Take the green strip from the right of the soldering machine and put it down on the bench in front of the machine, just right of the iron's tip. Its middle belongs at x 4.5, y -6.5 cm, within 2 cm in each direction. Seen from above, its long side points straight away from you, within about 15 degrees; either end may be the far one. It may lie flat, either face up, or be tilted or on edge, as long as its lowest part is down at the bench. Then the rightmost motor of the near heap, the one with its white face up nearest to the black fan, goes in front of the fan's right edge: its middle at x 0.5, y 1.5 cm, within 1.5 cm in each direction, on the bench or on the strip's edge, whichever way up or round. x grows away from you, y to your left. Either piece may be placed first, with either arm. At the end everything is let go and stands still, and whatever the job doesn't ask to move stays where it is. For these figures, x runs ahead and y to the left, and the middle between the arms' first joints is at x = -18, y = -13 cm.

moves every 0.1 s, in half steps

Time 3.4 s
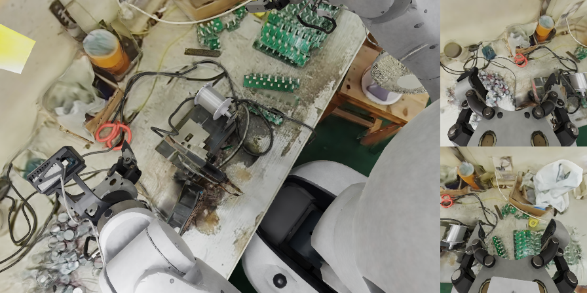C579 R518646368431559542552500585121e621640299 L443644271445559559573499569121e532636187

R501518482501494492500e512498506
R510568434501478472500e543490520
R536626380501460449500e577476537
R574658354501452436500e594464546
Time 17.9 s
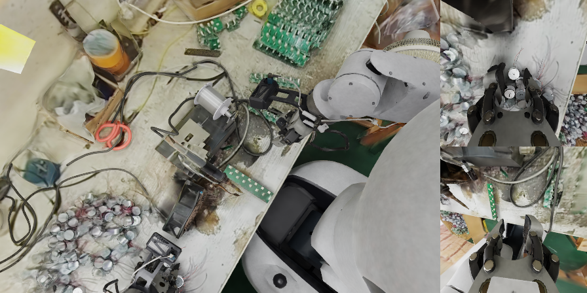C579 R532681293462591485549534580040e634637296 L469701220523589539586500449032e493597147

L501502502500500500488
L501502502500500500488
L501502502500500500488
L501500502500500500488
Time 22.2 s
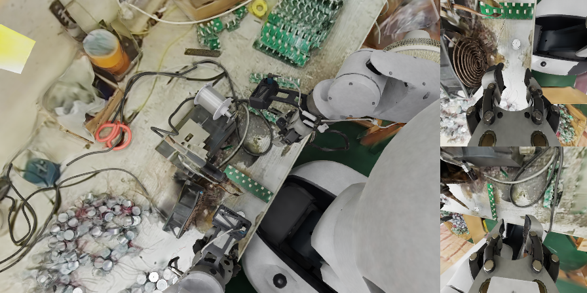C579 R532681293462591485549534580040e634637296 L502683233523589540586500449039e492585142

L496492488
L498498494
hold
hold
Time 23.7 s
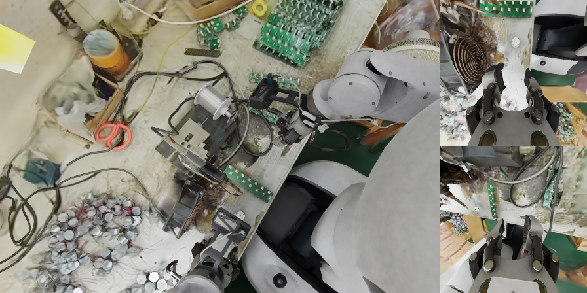C579 R532681293462591485549534580041e634637296 L502682232523589539586500449039e491583142

done
